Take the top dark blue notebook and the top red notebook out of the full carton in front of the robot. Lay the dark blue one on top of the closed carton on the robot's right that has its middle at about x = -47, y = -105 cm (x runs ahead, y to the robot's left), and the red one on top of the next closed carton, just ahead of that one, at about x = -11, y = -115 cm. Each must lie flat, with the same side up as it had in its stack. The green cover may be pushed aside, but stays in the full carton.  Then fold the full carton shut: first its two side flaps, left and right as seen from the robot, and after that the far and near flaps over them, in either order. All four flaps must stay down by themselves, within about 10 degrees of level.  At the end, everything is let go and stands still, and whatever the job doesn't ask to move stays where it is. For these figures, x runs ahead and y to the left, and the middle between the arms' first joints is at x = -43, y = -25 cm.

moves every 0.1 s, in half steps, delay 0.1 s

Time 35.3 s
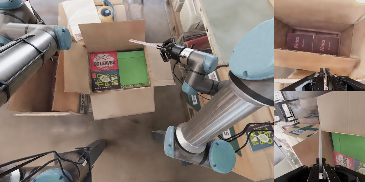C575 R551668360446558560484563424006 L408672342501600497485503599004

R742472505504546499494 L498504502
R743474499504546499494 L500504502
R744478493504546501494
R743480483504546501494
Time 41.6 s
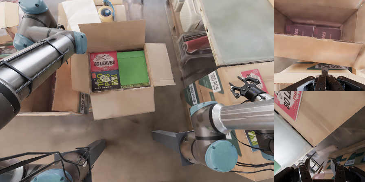C575 R664681317486566574438552441051 L425679346501600496485504599000

R273558560473412530474 L690520528
R275562558473412530473 L678554524
R275566558473412530474 L669580521
R285582557475418531476 L651608518
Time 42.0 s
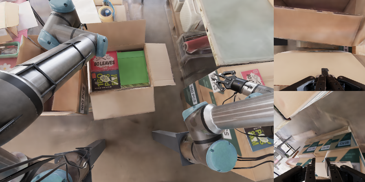C575 R637688325453569555458537417025 L448680349501600496485504599000

R294596557477424533477 L635628514
R324628555483442534488 L610640510
R349656553487458536489 L590648507
R376670542491474531500 L564634503
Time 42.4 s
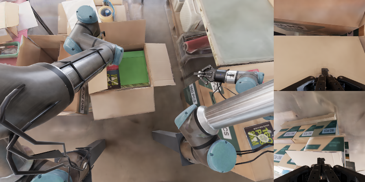C575 R613699332430565530482525405002 L464694351501600496485504599000

R394676533494486527500 L544620500
R399648524496494530500 L526592500
R402618520495498536500 L516570498
R407576515495498536500 L508546499
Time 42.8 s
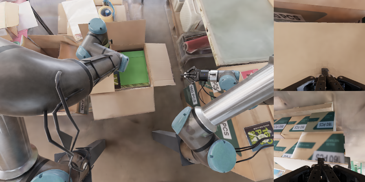C575 R599719336420556522487520403000 L471709351501600496485504599000

R411542513495500536500 L504528499
R432496508496500526500 L502516500
R453460505498500516500 L502508500
R473410502497496495500 L497464510
